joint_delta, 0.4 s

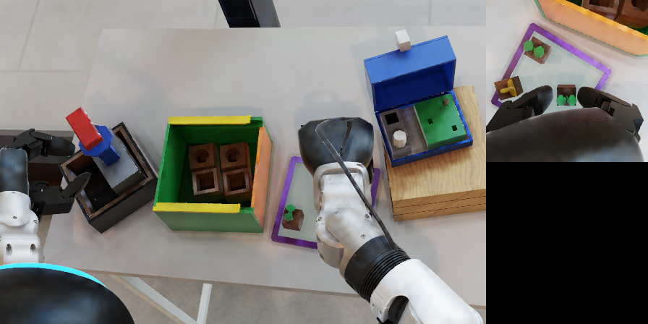R joints -42 -30 57 15 -26 36 8, 347 -68 32, -10 24 -97, 93 38 0, 28, tips -20 69 129, -21 102 123, -51 43 53. L joints -12 19 11 -1 22 42 -4, 336 242 94, 55 -61 -57, 78 63 7, 36, tips 20 58 127, 17 96 125, 47 33 51. Camera 1 -199 854, 40 25 -88, 12 -97 -23

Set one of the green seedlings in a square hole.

R504507502514501493489507t500500500i500499500 L500500500500500500500505t500500500i500500500
